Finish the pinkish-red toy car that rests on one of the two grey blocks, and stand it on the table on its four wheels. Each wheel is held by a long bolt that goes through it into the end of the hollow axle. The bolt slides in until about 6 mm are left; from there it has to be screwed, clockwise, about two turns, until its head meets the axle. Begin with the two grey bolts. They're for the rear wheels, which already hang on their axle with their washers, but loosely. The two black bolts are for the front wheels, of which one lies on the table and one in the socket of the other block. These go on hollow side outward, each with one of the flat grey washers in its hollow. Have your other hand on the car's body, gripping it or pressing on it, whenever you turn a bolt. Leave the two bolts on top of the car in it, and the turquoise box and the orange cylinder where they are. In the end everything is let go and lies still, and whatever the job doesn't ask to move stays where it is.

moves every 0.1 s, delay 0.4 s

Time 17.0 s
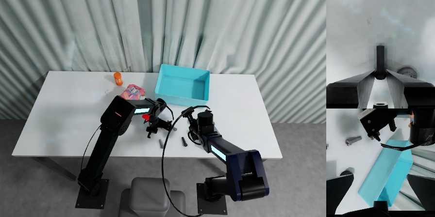C557 R528711367468561572459422548097 L487751371507600498529500596020

L493506499
L496506500
L497504501
L498505501
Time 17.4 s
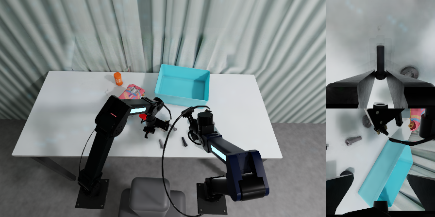C557 R528711367468561572459422548097 L482747368506600497528501596020

L500506502
L500508502
L500507501
L499504500
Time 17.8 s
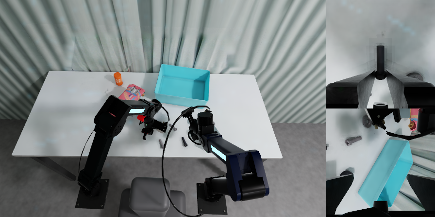C557 R528711367468561572459422548097 L481749367506600498529500596020

L499502501
L499502501
hold
hold
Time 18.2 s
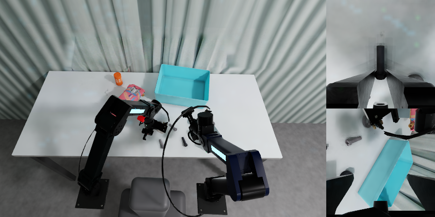C557 R528711367468561572459422548097 L481750368507600499529499596020

hold
L500501500500501500534
L500500500500501500534
L500500500500500500528
L500500500500500500509
hold
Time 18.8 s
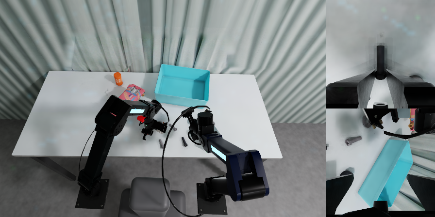C557 R528711367468561572459422548097 L481751368507600498529499596025

hold
hold
hold
L500490500
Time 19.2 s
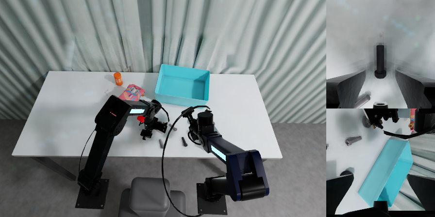C557 R528711367468561572459422548097 L481751368507600499530499595053

L500481500
L500473499
L500471500
L500481499
L499491499
L499498498
L500498499
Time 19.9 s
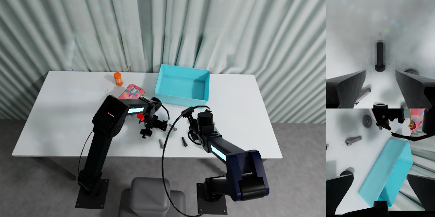C557 R528711367468561572459422548097 L481745368507600499530499595053

L500498499
L500498500
L500498500
hold
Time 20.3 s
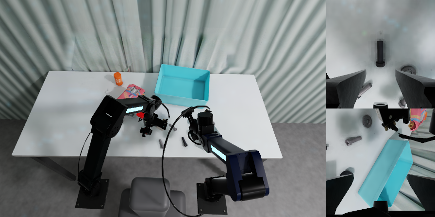C557 R528711367468561572459422548097 L481742368507600498530500595053

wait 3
R500500500500500500460 L500500500500500500540
R500500500500500500460 L500500500500500500540
R500500500500500500470 L500500500500500500530
R500500500500500500489 L500500500500500500511
hold
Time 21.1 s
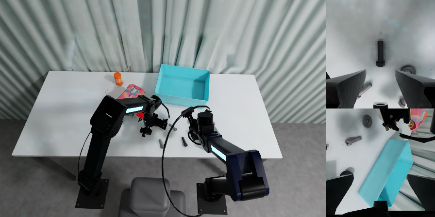C557 R528711367468561572459422548090 L481741368507600498530500595060

hold
hold
hold
R497511501502486486500 L497496501500497498500
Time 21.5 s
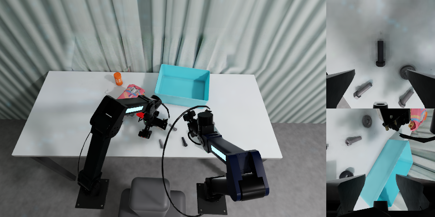C557 R528711367468561572459422548054 L481741368507600498530500595095

R494522502504472472500 L494491502501495496500
R491529501505462465500 L485481504502488492500
R490531500506458464500 L478473506503482489500
R490533498507456466500 L471466505504476485500
R491533497507455467500 L467462503505473482500
R491532495508454469500 L465462499506471480500
